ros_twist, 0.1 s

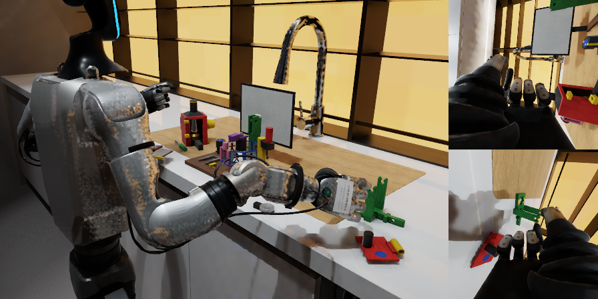R 360 -326 84, 89 38 -24, -37 92 10, 26, tips -6 -75 142, -5 -116 143, 3 -82 91, 19 -84 92, 32 -91 85. L 311 207 201, 49 -73 49, 81 58 5, 16, tips -2 87 136, -1 118 138, 6 89 85, 19 95 84, 32 100 78. Camera -221 -670 378, 60 73 -33, 77 -64 0

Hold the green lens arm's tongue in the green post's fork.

right_twist: {linear: {x: 0.021, y: -0.034, z: -0.007}, angular: {x: -0.04, y: 0.10, z: -0.30}}
right_gripper: {position: 0.030}
right_thumb: {thumb_x: 0.000, thumb_y: 0.000, thumb_z: 0.000}
right_index: {index_x: 0.000, index_y: 0.000, index_z: 0.000}
right_middle: {middle_x: 0.000, middle_y: 0.000, middle_z: 0.000}
right_ring: {ring_x: 0.000, ring_y: 0.000, ring_z: 0.000}
right_little: {little_x: 0.000, little_y: 0.000, little_z: 0.000}
left_twist: {linear: {x: 0.006, y: 0.041, z: -0.002}, angular: {x: 0.26, y: -0.01, z: 0.19}}
left_gripper: {position: 0.020}
left_thumb: {thumb_x: 0.000, thumb_y: 0.000, thumb_z: 0.000}
left_index: {index_x: 0.000, index_y: 0.000, index_z: 0.000}
left_middle: {middle_x: 0.000, middle_y: 0.000, middle_z: 0.000}
left_ring: {ring_x: 0.000, ring_y: 0.000, ring_z: 0.000}
left_little: {little_x: 0.000, little_y: 0.000, little_z: 0.000}
